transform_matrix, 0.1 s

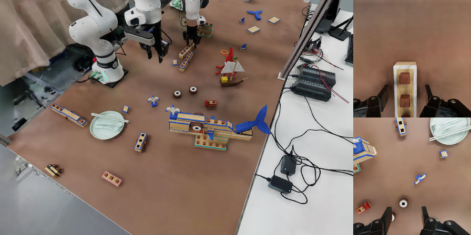R 412 -592 351, 0 0 -100, -100 -1 0, 51. L 319 0 19, 2 2 -100, 100 -8 2, 59. Camera 838 -1160 901, -28 50 -82, 88 48 -1
right matrix: 0.011 -1.000 0.003 0.412 -1.000 -0.011 -0.003 -0.592 0.003 -0.003 -1.000 0.351; gripper: 0.051
left matrix: 0.080 0.997 0.022 0.319 0.996 -0.081 0.023 0.000 0.025 0.020 -0.999 0.019; gripper: 0.059

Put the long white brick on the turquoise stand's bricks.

right matrix: 0.011 -1.000 0.003 0.412 -1.000 -0.011 -0.003 -0.593 0.003 -0.003 -1.000 0.351
left matrix: 0.081 0.997 -0.008 0.319 0.997 -0.081 0.005 -0.003 0.005 -0.008 -1.000 0.015
